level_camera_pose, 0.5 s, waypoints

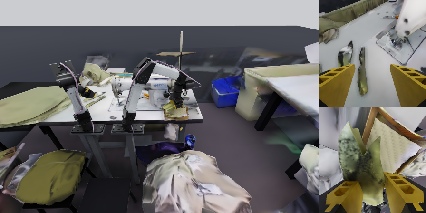R 110 631 829, -7 100 4, 47 7 -88, 36. L -515 592 944, 51 64 57, 74 1 -68, 73. Camera 712, 0 61 79, 100 0 0
R528658457493600504547507412036 L371648486551564557574501432073

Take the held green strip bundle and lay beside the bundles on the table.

R478642457496599511528512405025 L413634459565565540544511411074
